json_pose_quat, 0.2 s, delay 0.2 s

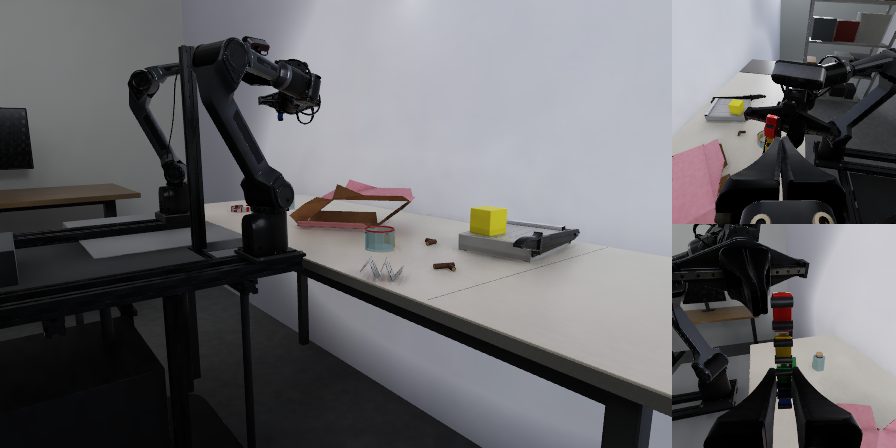R 187 -39 359, 19 98 -9, 98 -20 -2, 14. L 174 1 429, 12 -93 -34, -99 -13 -1, 0. Camera -471 -1174 271, 58 79 -18, 80 -60 -1
{"right": {"position": [0.187, -0.039, 0.359], "rotation": [0.434, -0.575, -0.462, -0.517], "gripper": 0.014}, "left": {"position": [0.174, 0.001, 0.429], "rotation": [0.378, 0.612, -0.542, 0.433], "gripper": 0.000}}

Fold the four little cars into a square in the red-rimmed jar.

{"right": {"position": [0.188, -0.040, 0.361], "rotation": [0.436, -0.575, -0.459, -0.518], "gripper": 0.000}, "left": {"position": [0.172, 0.000, 0.438], "rotation": [0.375, 0.620, -0.544, 0.423]}}
